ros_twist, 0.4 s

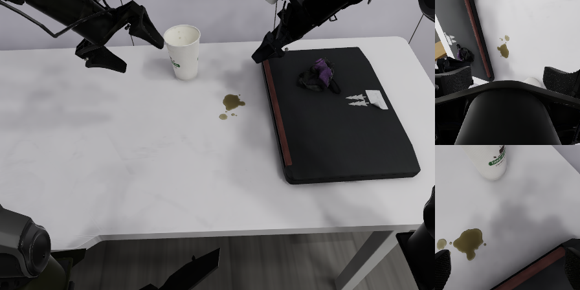R 461 -111 116, 24 60 -76, 84 -52 -14, 99. L 358 151 195, 10 -63 -77, 19 77 -60, 100. Camera -184 36 593, 62 -3 -79, -8 -100 -2

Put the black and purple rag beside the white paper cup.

right_twist: {linear: {x: -0.078, y: -0.202, z: -0.012}, angular: {x: -0.44, y: 0.16, z: -0.73}}
right_gripper: {position: 0.099}
left_twist: {linear: {x: 0.000, y: 0.000, z: 0.000}, angular: {x: 0.00, y: 0.00, z: 0.00}}
left_gripper: {position: 0.100}
